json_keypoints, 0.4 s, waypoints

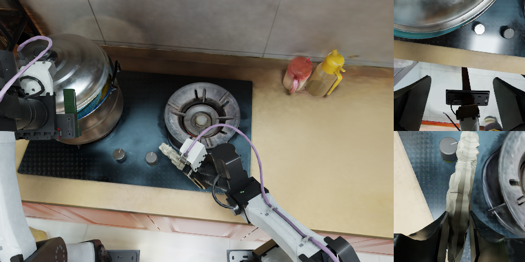R 256 -19 91, 47 72 -50, 85 -52 7, 25. L 270 275 314, 48 -1 -88, 2 -100 2, 87. Camera -19 -36 895, 44 0 -90, 0 -100 0
{"right": {"points": [199.2, -105.9, 151.9, 236.9, -7.7, 89.9, 275.5, -31.0, 92.9]}, "left": {"points": [212.4, 276.4, 419.3, 271.0, 221.8, 315.1, 268.8, 328.8, 312.8]}}

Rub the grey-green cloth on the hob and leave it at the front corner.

{"right": {"points": [189.3, -161.4, 110.5, 226.6, -67.5, 44.9, 244.3, -76.8, 44.7]}, "left": {"points": [212.4, 276.4, 419.4, 270.9, 221.8, 315.2, 268.8, 328.8, 313.0]}}
